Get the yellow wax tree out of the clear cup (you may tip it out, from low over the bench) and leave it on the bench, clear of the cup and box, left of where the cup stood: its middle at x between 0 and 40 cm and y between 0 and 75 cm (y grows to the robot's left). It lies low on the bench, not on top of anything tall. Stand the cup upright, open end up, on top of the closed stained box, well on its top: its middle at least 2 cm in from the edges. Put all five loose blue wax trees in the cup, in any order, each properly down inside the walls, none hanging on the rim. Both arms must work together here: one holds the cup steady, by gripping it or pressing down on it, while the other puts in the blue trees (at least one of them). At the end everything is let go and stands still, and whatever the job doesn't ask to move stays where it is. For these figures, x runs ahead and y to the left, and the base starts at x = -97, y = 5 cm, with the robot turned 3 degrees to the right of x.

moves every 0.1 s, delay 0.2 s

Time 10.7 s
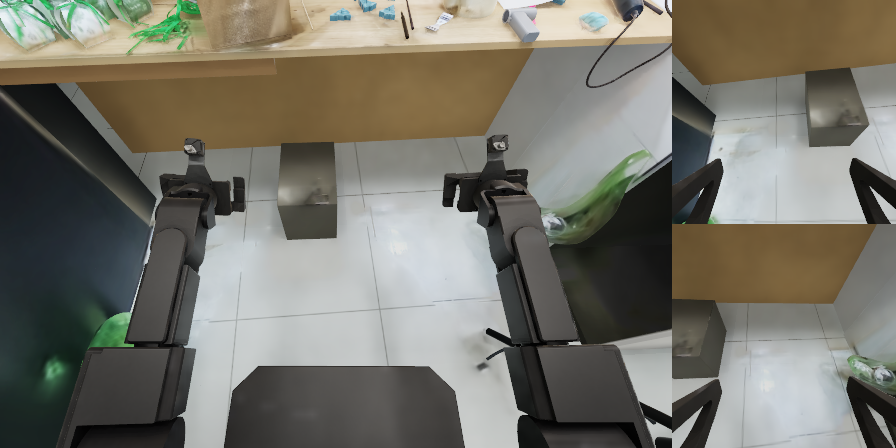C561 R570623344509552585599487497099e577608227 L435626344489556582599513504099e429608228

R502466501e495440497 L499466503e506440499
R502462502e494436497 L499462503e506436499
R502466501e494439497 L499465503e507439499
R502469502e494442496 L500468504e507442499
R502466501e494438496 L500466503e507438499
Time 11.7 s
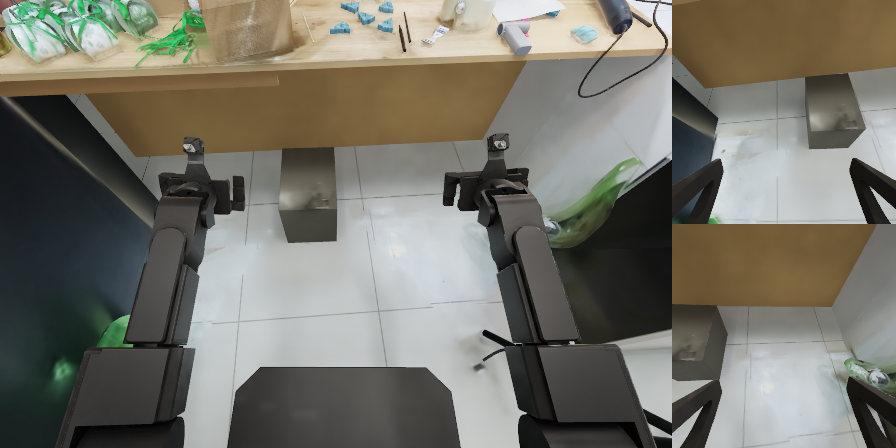C559 R572621350509552585599487497099e579607233 L437624349489555583599513504099e431607233

R502470501e494442496 L499470503e507442499
R502466501e494438496 L500466503e507438499
R503470500e493441496 L499469502e507441499
R502466501e493437496 L500465503e507437499
R503469500e494440496 L499468502e507440499
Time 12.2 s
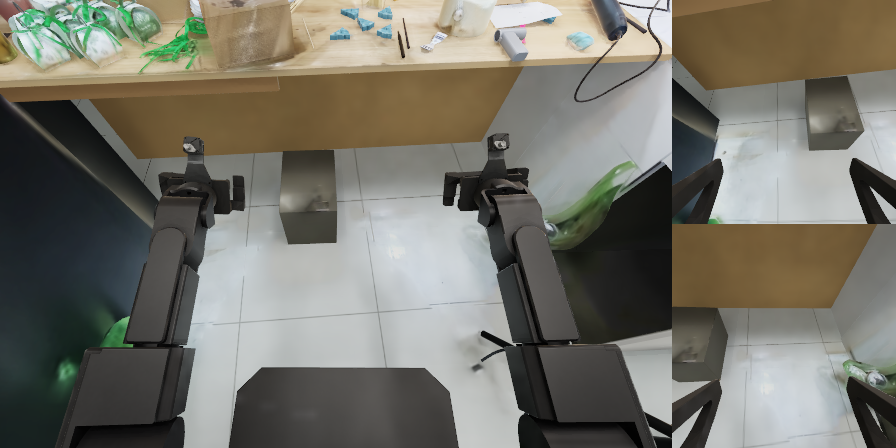C559 R572620352509552585599487498099e581607235 L438623351489555583599513504099e432606235

R502465501e493436496 L499464503e507436499
R502468501e493439496 L499467503e507439499
R502470501e493442496 L499470503e507442499
R503467501e493438496 L499466503e507438499
R503470500e494441496 L499469502e507441499
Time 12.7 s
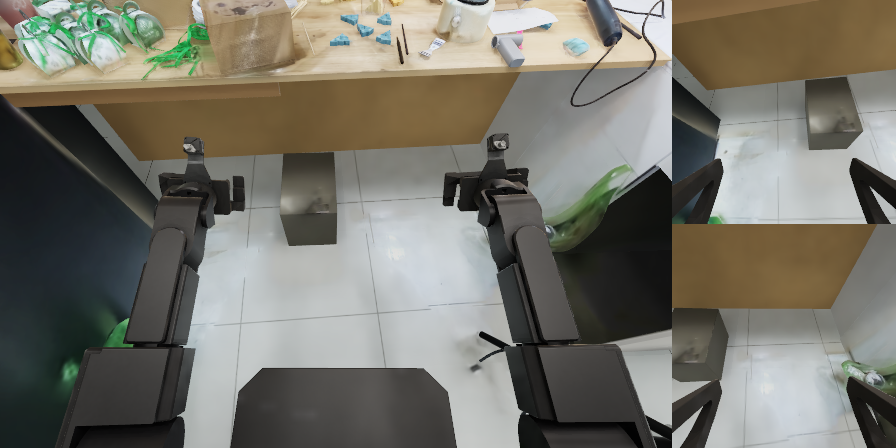C559 R571620350508552585599487498099e579606233 L436623349489555583599513505099e430606233

R503466500e493437496 L499465503e507437499
R503469500e493440496 L499469502e507440499
R503465501e493436496 L499464503e507436499
R503468501e493439496 L499467503e507439499
R503471501e493442496 L499470503e507442499
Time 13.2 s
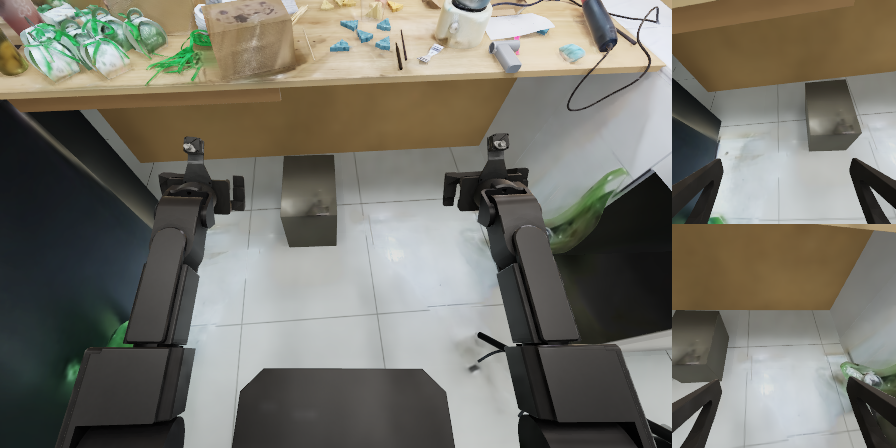C559 R574618351508552585599487498099e582604234 L439621350489555583599513505099e434604233

R503467501e494438496 L499466503e507438499
R502471500e494441496 L499469502e507441499
R503467500e493437496 L499465503e507437499
R503470500e494440496 L499468503e507440499
R503465501e493436496 L499464503e507436499
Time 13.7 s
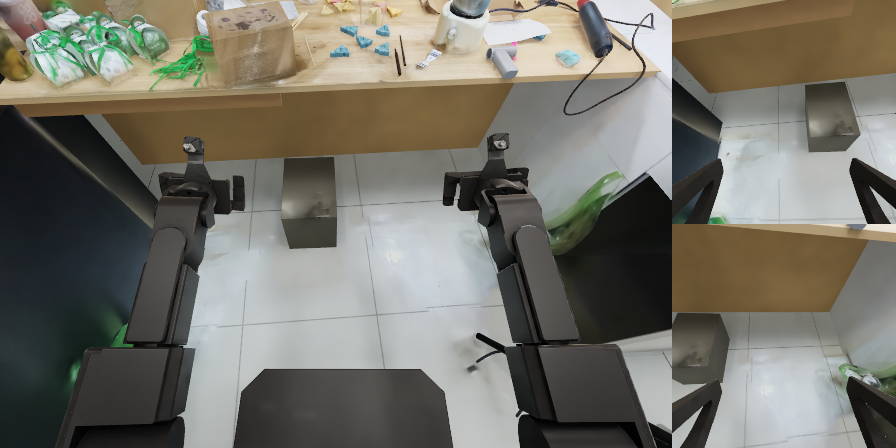C560 R570622351508552585599487498099e580609234 L436625349489555583599513505099e431608232

R503468500e493439496 L499467503e507439499
R503470501e494442496 L499470503e507442499
R503467501e493438496 L499466503e507438499
R503471500e494441496 L499469502e507441499
R503466500e493437496 L499465503e507437499
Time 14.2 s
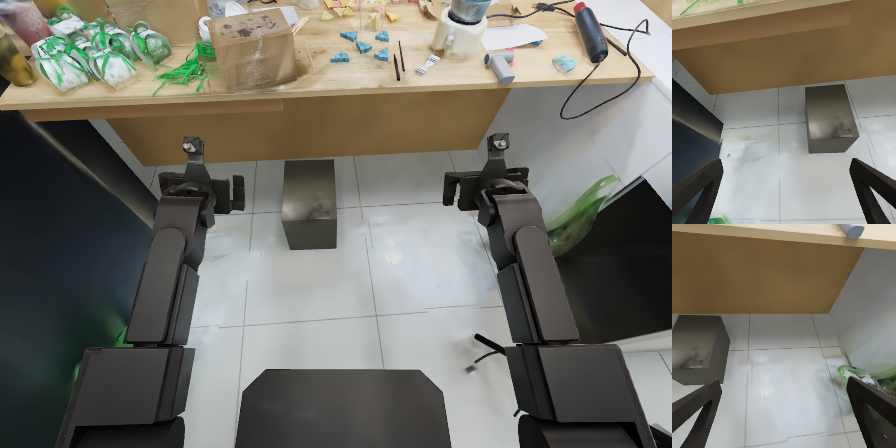C559 R568623351508552585599487499099e578609234 L434625349489555583599513505099e429609233

R503470500e494440496 L499469502e507440499
R503465501e493436496 L499464503e507436499
R502468500e493439496 L499467503e507439499
R503471501e493442496 L499470503e507442499
R503467501e493438496 L499466503e507438499
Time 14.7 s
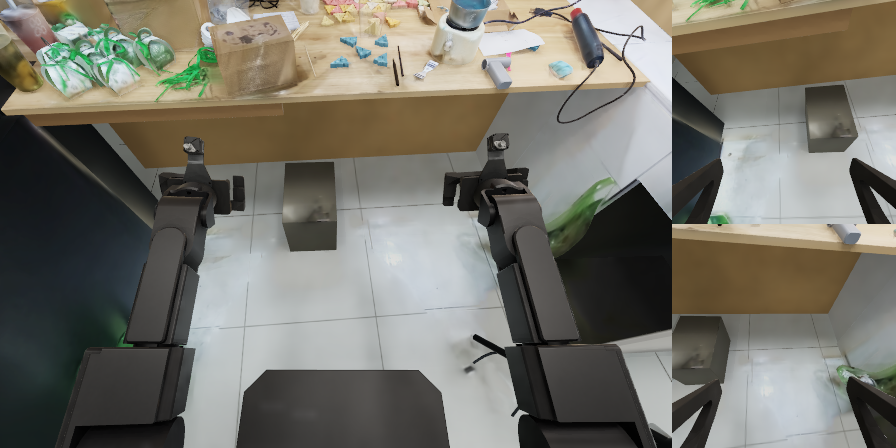C559 R572622352509552585599487498099e580607235 L437624351489556582599513504099e431607235

R503471500e493441496 L499470502e507441499
R502467500e494437496 L499465503e507437499
R503470500e494440496 L499469502e507440499
R502465501e494436496 L499465503e507436499
R503469500e493439496 L499468503e507439499
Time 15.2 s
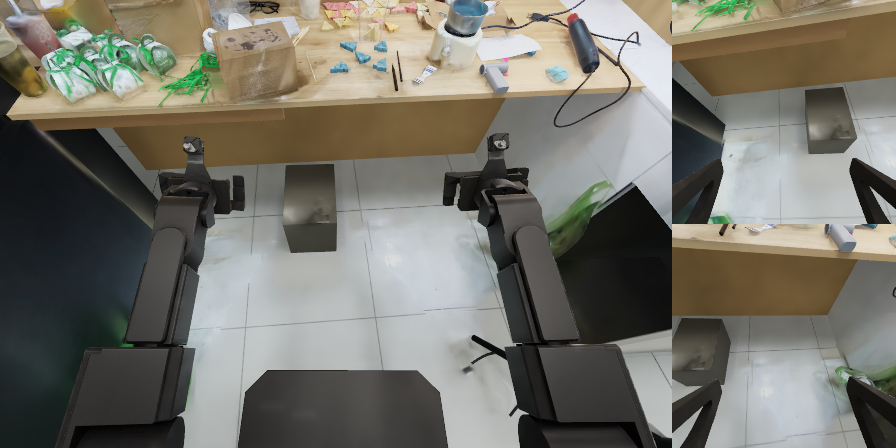C559 R571621354507552585599487500099e582607237 L436624350487555582599513507099e433607234

R502471501e493442496 L499470503e507442499
R503467501e493438496 L499467503e507438499
R502471500e493441496 L499469502e507441499
R503467500e493437496 L499465503e507437499
R503470500e493440496 L499469502e507440499
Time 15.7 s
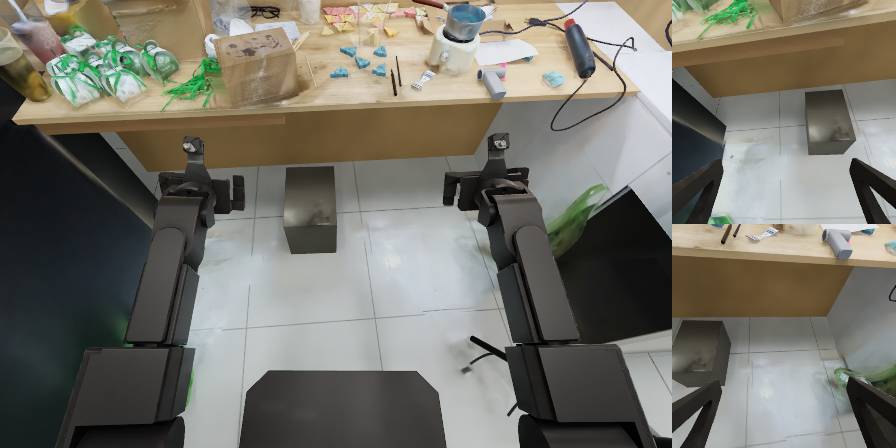C559 R571622353508552585599487498099e579608236 L436624352489555583599513505099e431608235

R503466500e493437496 L499466503e507437499
R502469500e493440496 L499469502e507440499
R503472501e493443496 L499471503e507443499
R503475501e493446496 L499475502e507446499
R502479500e494449496 L499477502e507449499
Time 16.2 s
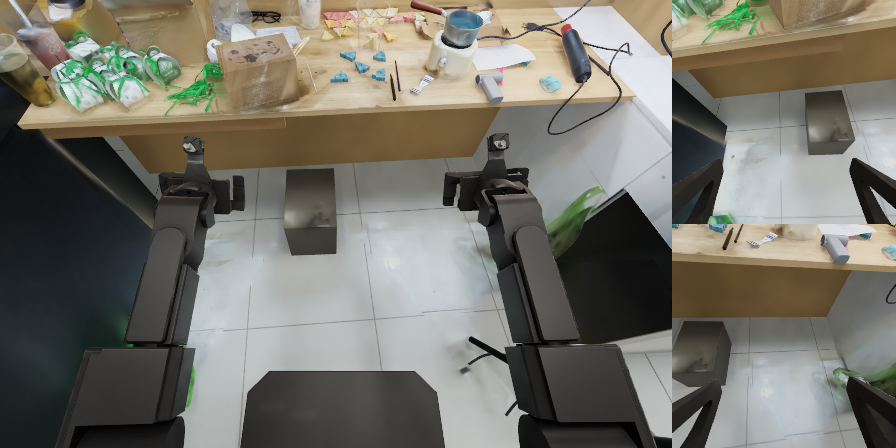C559 R571619351508551586599487498099e580606233 L436622349489555583599513505099e431605232

R502483499e494452496 L499481501e507452499
R503484498e494455496 L500482501e507455499
R502484499e494458497 L500482501e506458499
R502482500e494461497 L500482500e506460499
R501483499e494464498 L500482500e506463499
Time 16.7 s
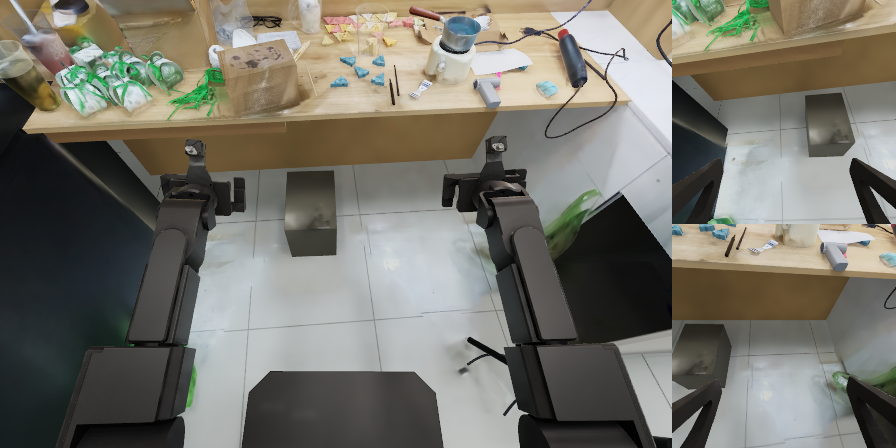C560 R572622352508551586599487498099e580607234 L437626350489554583599513504099e432606233

R499483499e494467498 L501482500e506466499
R498484499e495469498 L501483500e506469499
R499484499e497472498 L501483500e505472499
R500484499e498475498 L500483499e503475499
R501483499e499477499 L500483499e502477499
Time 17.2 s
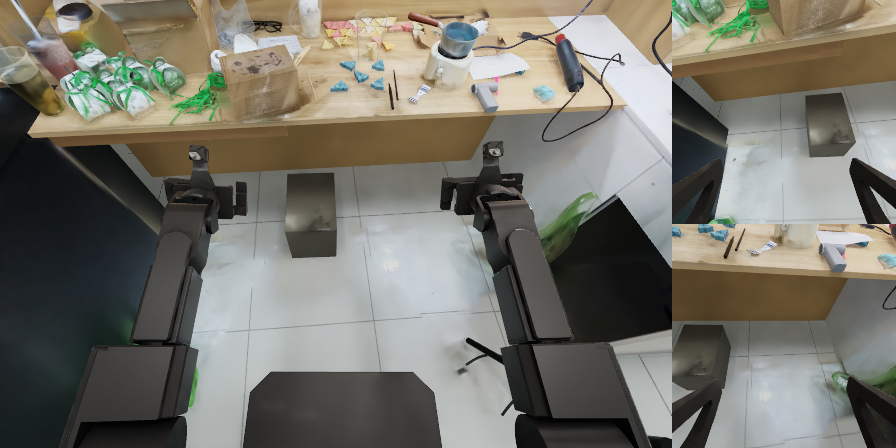C560 R573625350508551586599487498099e581606232 L438628349489554583599513504099e434606232

R500483499e499480499 L500484499e501480499
R499485500e499483499 L500486499e501483499
R499488500e499486499 L501489500e501486499
R499491500e499489500 L501492499e501489499
R500494500 L501495499
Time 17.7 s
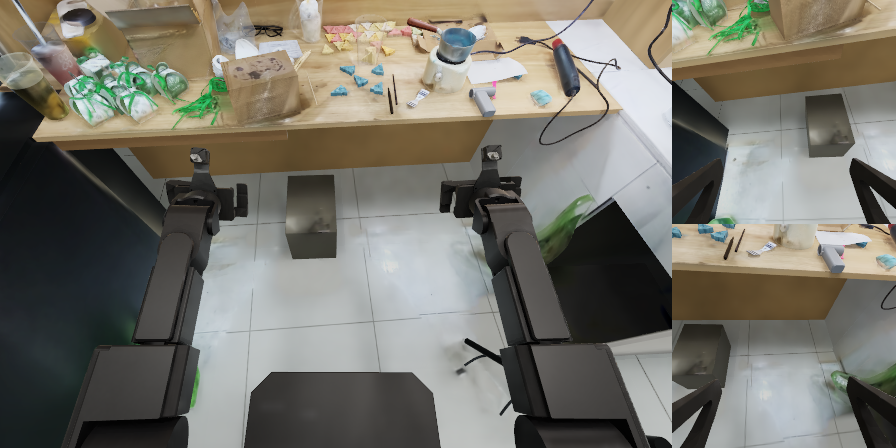C560 R573626350508551585599487498099e580607232 L437629349489554583599513504099e433606232

R499496501 L501496500
R499497501
R499497501
R499497501
R499497501
R499497501
R499497500
R499497500
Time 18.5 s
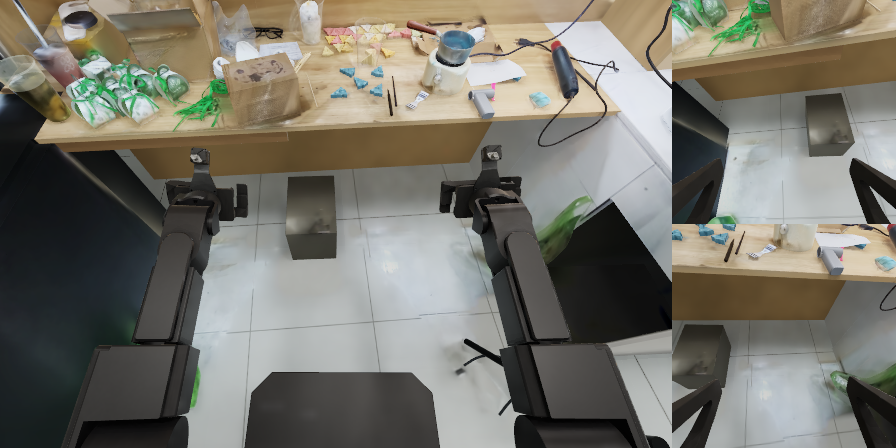C560 R573627350508551585599487498099e580607232 L437630349489555583599513504099e433607232

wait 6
R500498500
R500494496499498500500 L511495498501502499500
R499489491498497501500 L522492496503504498500
R500481484498495501500 L541486493505507497500
R502476481497494500500 L555486488505509496500
R505470478497494500500 L564483486507510496500
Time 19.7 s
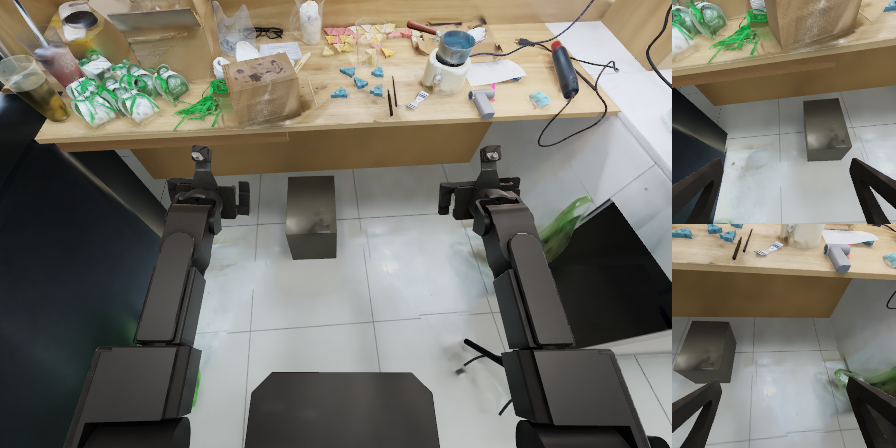C560 R570625346503555584599490504099e581607229 L443627349493551586599512502099e436607230

R503467477497493501500 L566479486508511496500
R504466476497492500500 L567478485507511495500
R504467476497492500500 L566478485507511495500
R504467477497493500500 L566478485508511495500
R502467476497493500500 L566479485508511495500
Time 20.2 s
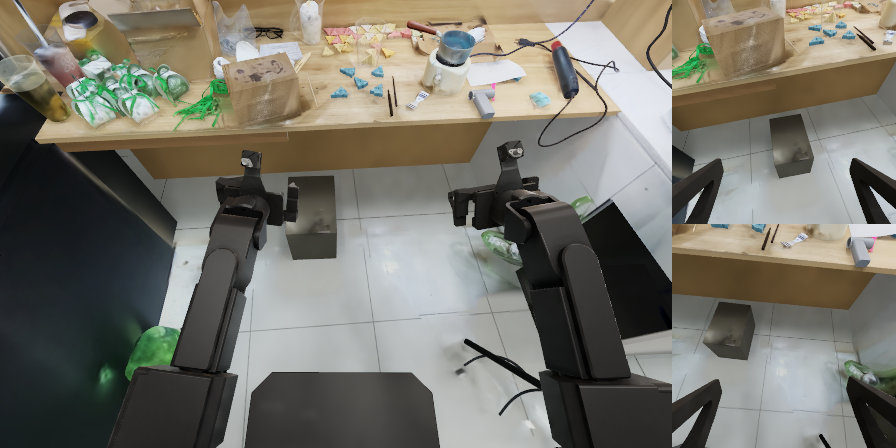C560 R569615335490562578598494517099e589605223 L470619344509541591599506487099e444609226

R502468476497492500500 L566480484507511495500
R503468476497492500500 L565480485506510495500e512499503
R504471479498494500500 L559481486506509495500e507499507
R503474481499494500500 L554482487506510497500
R502481486498495500500 L538487492504507498500
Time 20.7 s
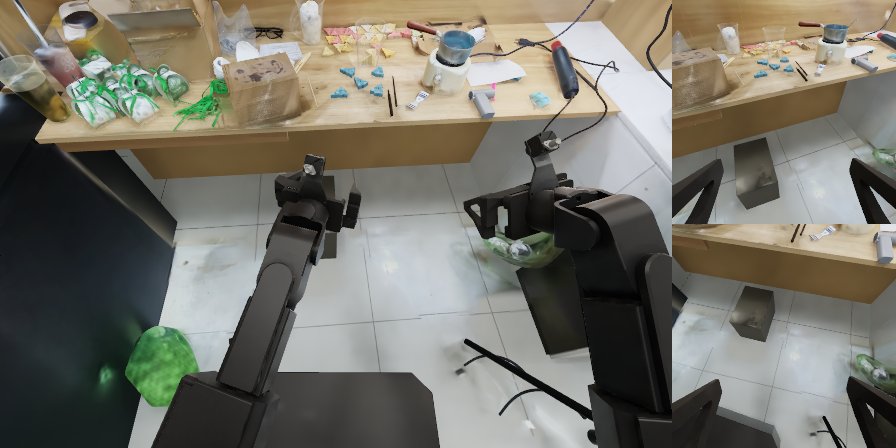C560 R567602322478569569595499531099e597601219 L501610338527527592596501472099e454610225

R504485490499497498500 L531489494503505498500
R503490496e515490501 L516494497502503499500e498498508
R503493499e513491501 L508497499e494498508
R503499499 L503499501
L497501503
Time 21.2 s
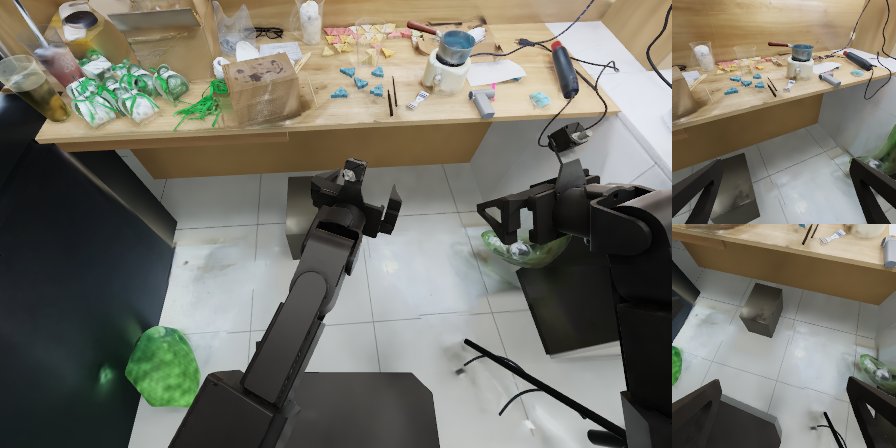C560 R569595317474570567593500536099e603598218 L516604334536520591593498463099e457610227

L498501502
L498501502
hold
hold
hold
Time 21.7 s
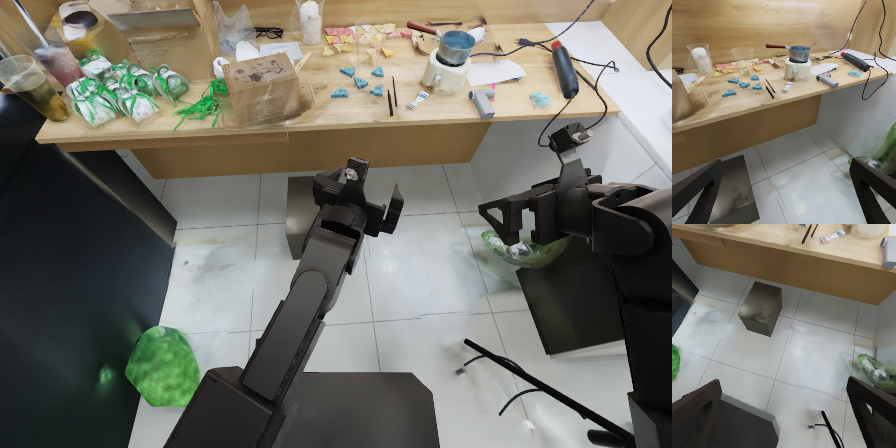C560 R568596317474570566593500537099e604597218 L515604334536520591593500463099e456610228

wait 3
B505500500
B510500500
B515500500
B519500500
B521500500
B521500500
B521500500
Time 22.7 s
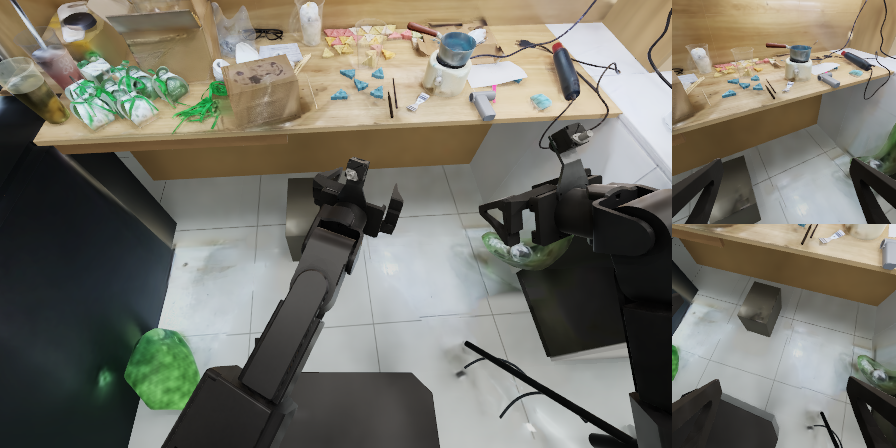C559 R569598317473570566593500538099e606600218 L517607334536520591593500463099e457613228

B521501500
B521501500
B521501500
B521501500
B521501500
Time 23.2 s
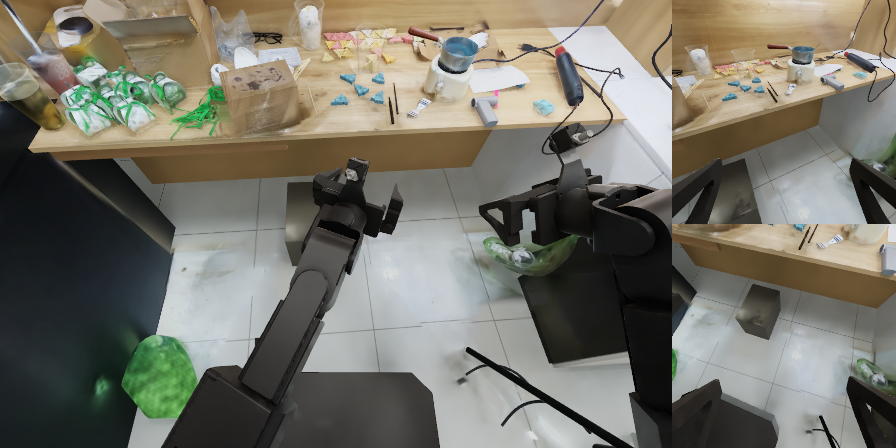C559 R569595319474570566593500537099e605596220 L516604337537520591593500463099e456609231

B521501500
R500498500 B521501500
B520501500
B520501500
B520502500
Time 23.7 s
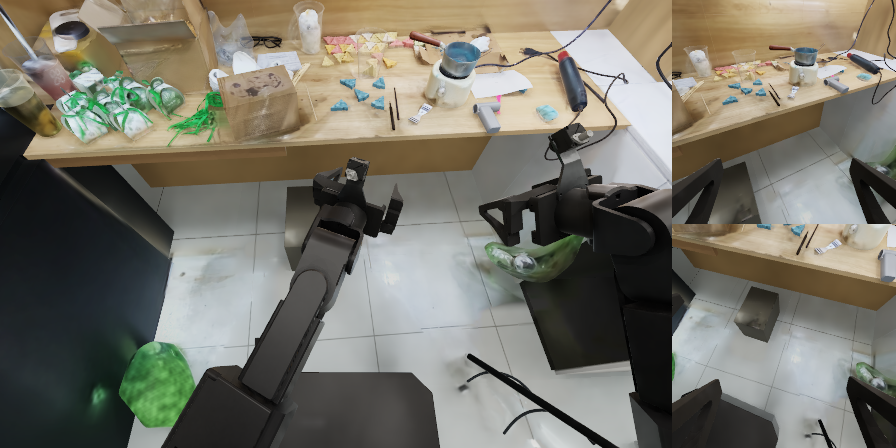C559 R568591316474570566593500537099e604592217 L516599334537520591593500463099e455605228

B521502500
B521502500
B521502500
B521501500
B521501500
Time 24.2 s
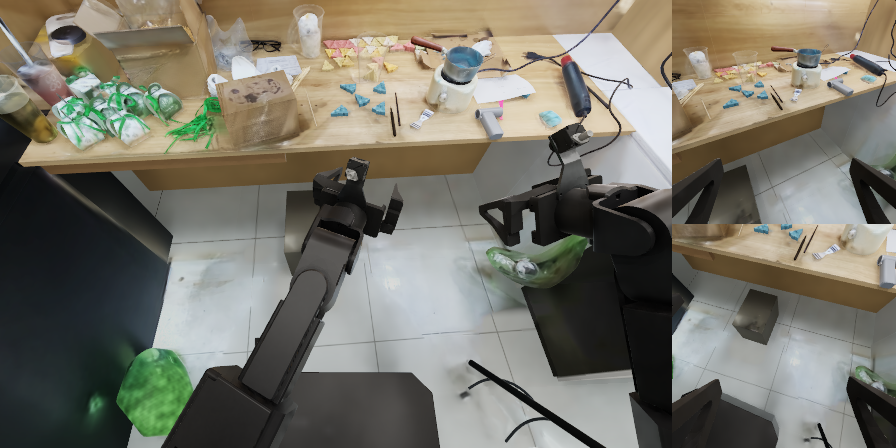C559 R569597322472570566592500539099e608598224 L516606339535520592594500465099e458612231

B521501500
B521501500
B521501500
B521502500
B521502500
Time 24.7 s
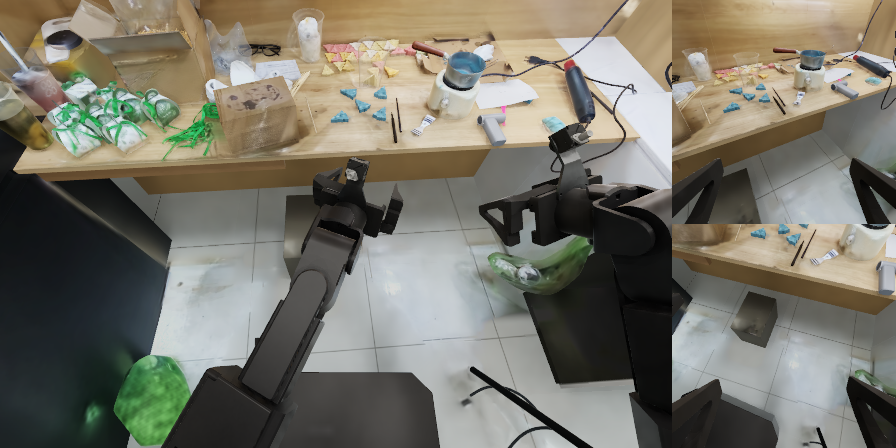C559 R568598319474570566593500537099e604599220 L516607337537520591593500462099e455612231

B521502500
B521502500
B521501500
B521501500
B521501500
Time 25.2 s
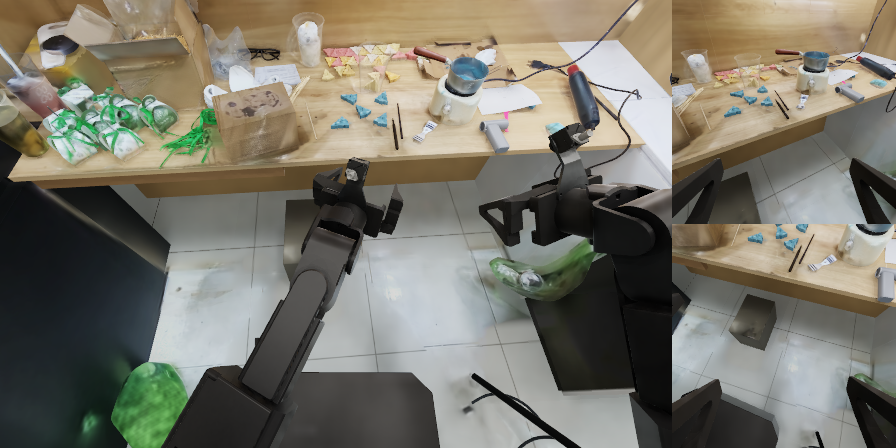C559 R571595320474570566593500537099e607596221 L518604339537520591593500462099e457610233

B520501500
B520501500
B520502500
B521502500
B521502500
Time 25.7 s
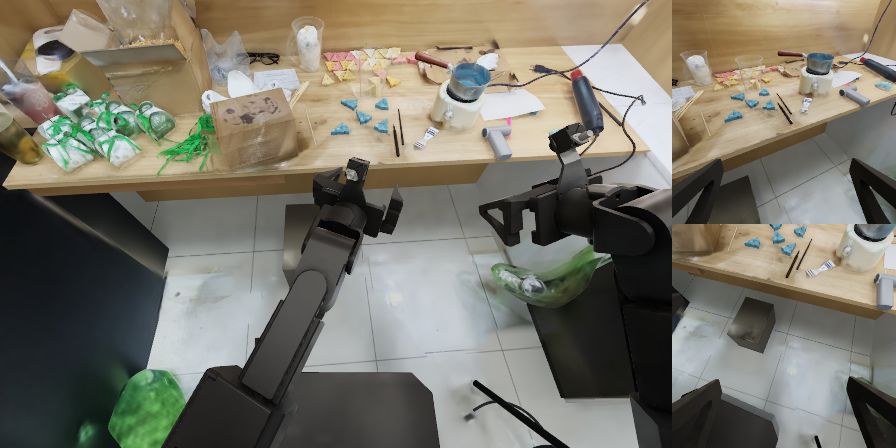C559 R567596319473570566593500537099e603597220 L514605337536520591593500463099e454610230

B521502500
B521501500
B521501500
B521501500
B521501500
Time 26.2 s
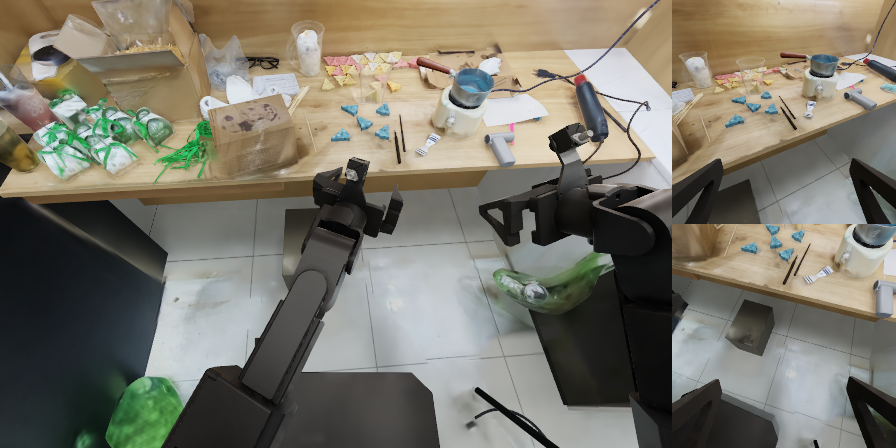C559 R567596320474570566593500537099e604597221 L515605338537520591593500463099e454611231

B521501500
B521502500
B521502500
B521502500
B521502500
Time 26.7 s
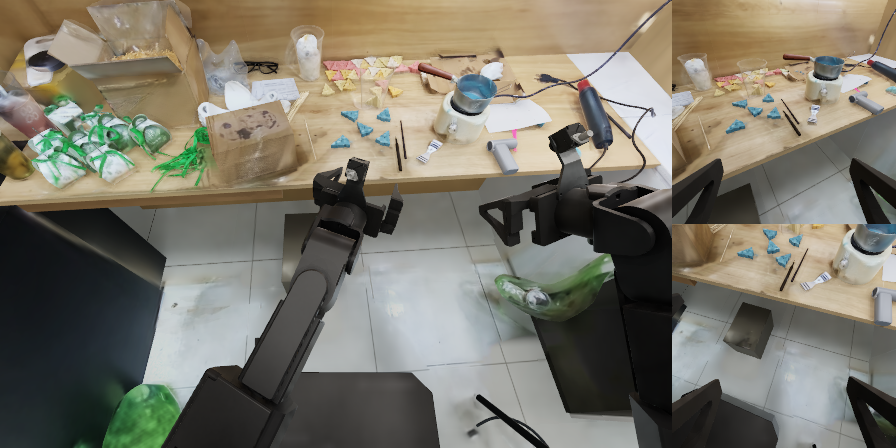C559 R566596320474570566593500537099e601597221 L513604339537520591593500462099e452610233

B521501500
B521501500
B520501500
B520501500
B520501500
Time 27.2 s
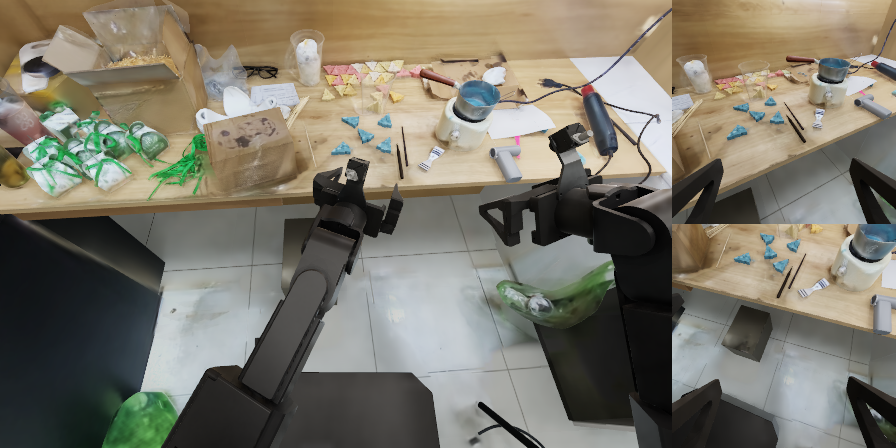C559 R571597324474570566593500537099e606599225 L518606342537520591593500462099e457612236

B521502500
B521502500
B521502500
B521502500
B521501500
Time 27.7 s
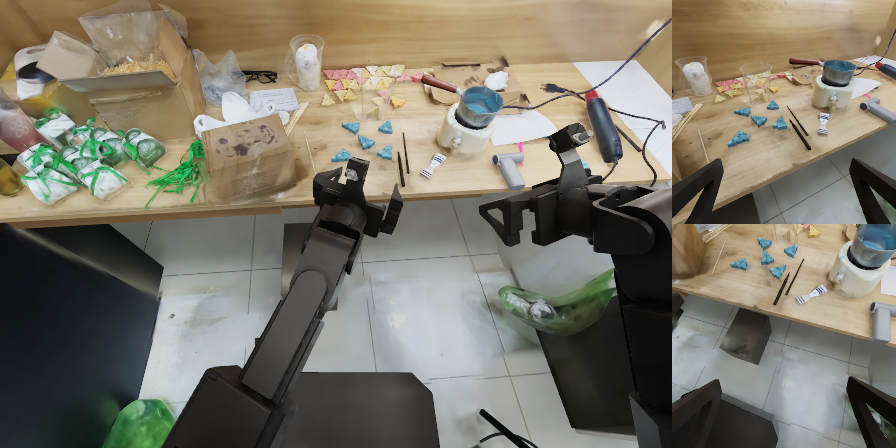C559 R567595318474570566593500537099e604596219 L515604336536520591593500463099e454609230

B521501500
B521501500
B521501500
B521501500
B521502500
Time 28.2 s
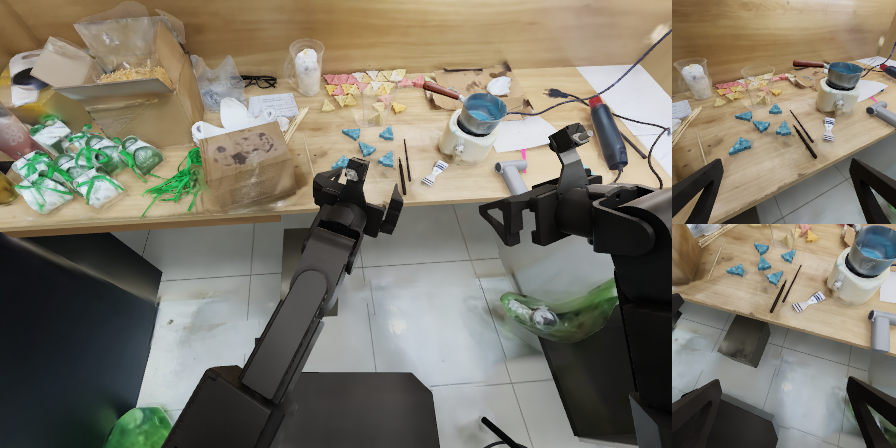C560 R568592318473570566593500537099e605593219 L516601336536520591593500463099e455607229

B521502500
B521502500
B521502500
B521501500
B521501500
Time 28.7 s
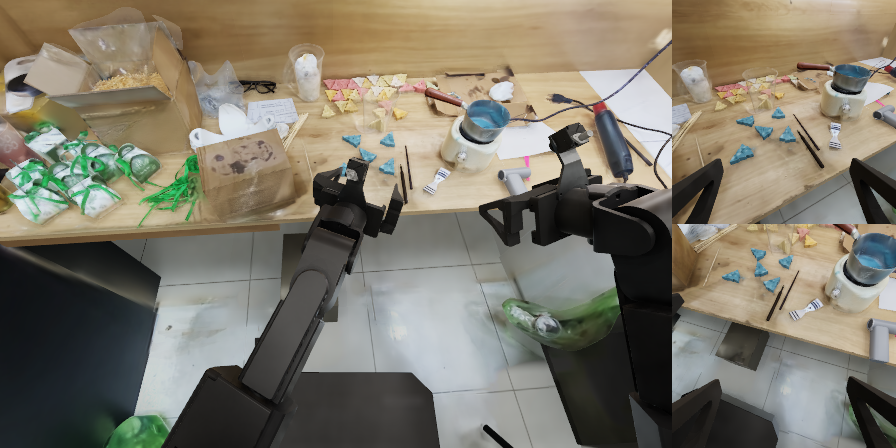C559 R566598317473570566593500538099e603599218 L513607335536520591593500463099e453613229

B520501500
B520501500
B520501500
B521502500
B521502500
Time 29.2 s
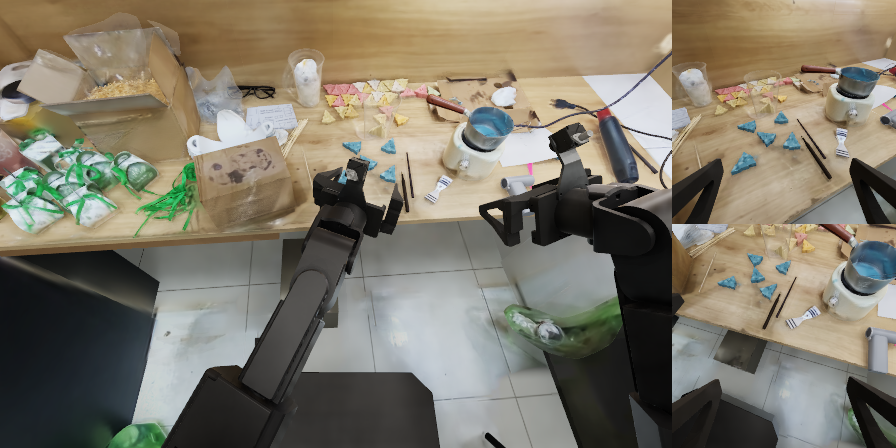C559 R569596315474570566593500537099e606597216 L517605333536520591593500463099e457611226

B521502500
B521502500
B521501500
B521501500
B521501500
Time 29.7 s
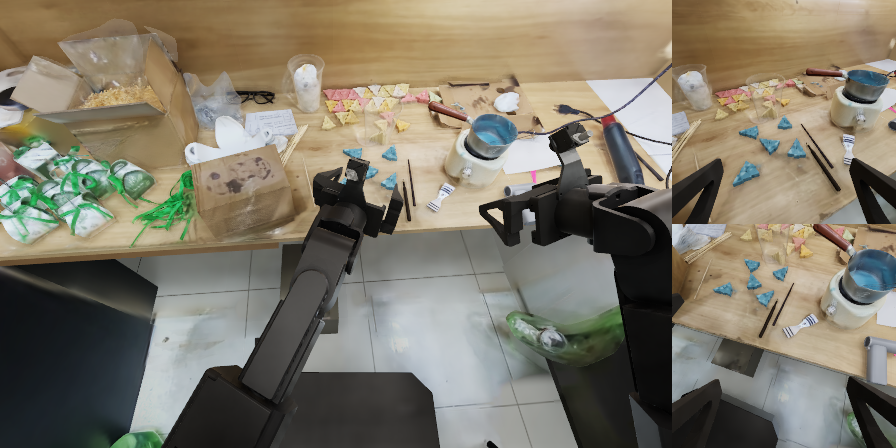C559 R569596322474570566593500537099e605597223 L516605340537520591593500463099e456610233

B521501500
B521501500
B521502500
B521502500
B521502500
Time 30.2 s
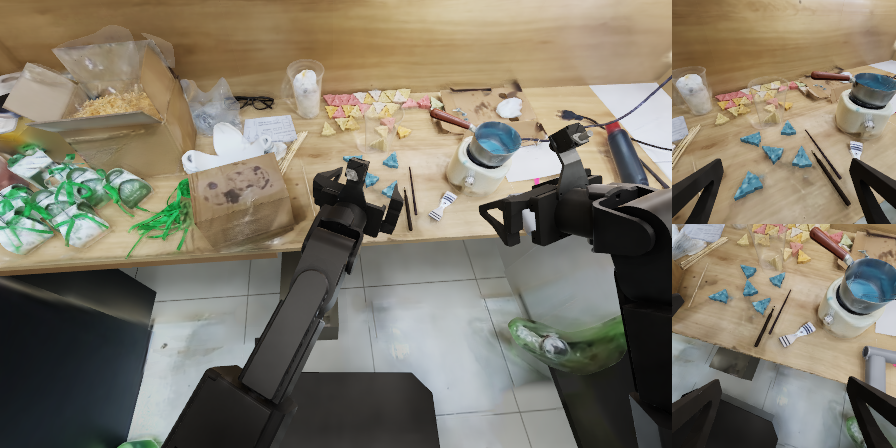C559 R575596321474570566593500537099e610597222 L522605340537520591593500462099e461610234

B521502500
B520501500
B520501500
B520501500
B521501500
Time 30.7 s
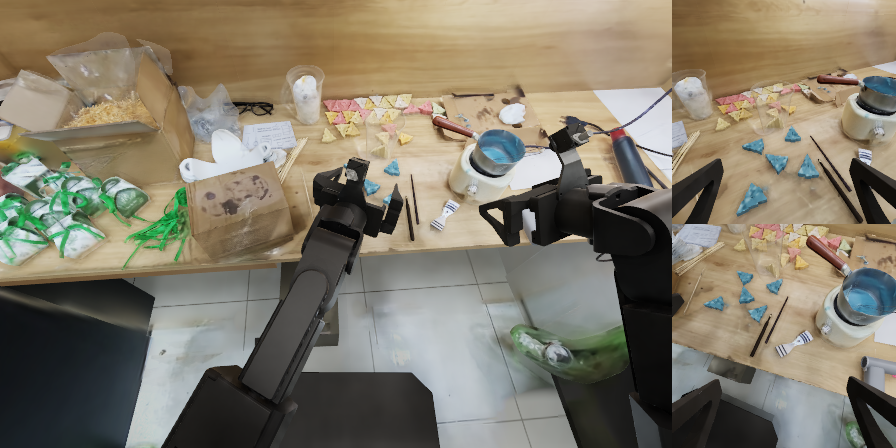C559 R569595321473570566593500537099e605596222 L516604339536520591593500463099e456609232

B521501500
B521502500
B521502500
B521502500
B521502500
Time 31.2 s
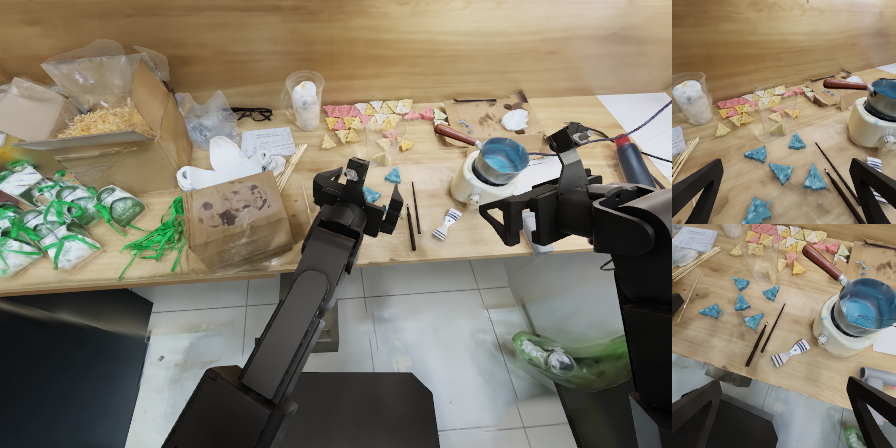C560 R567598320473570566593500538099e604599221 L514607337536520591593500463099e455612230

B521501500
B521501500
B521501500
B521501500
B521501500
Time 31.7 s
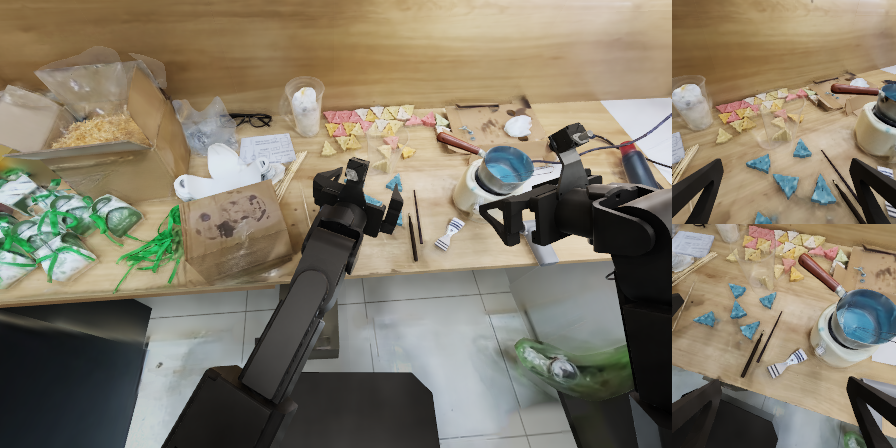C559 R563597319473570566593500538099e600599220 L511606337536520591593500463099e451612230

B521502500
B521502500
B521502500
B520502500
B520501500
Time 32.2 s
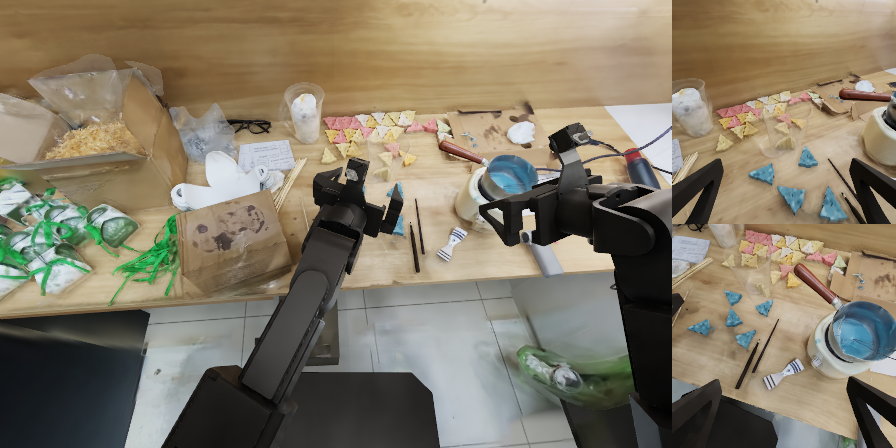C559 R570595325474570566593500537099e606597226 L517604343536520591593500463099e457610236

B515501500
B511501500
B506501500
hold
hold
